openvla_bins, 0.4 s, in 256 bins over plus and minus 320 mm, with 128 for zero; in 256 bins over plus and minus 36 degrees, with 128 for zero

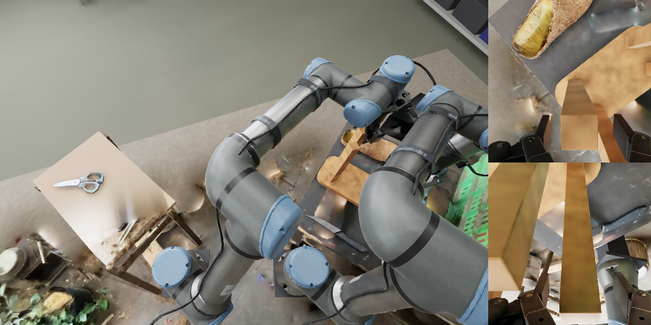R 504 48 849, -54 52 66, 30 85 -43, 62. L 412 -101 917, 12 42 90, 30 85 -43, 61. Camera 1460, -1 -47 -88

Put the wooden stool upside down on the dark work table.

135 120 117 128 128 128 179 127 121 114 128 128 128 179
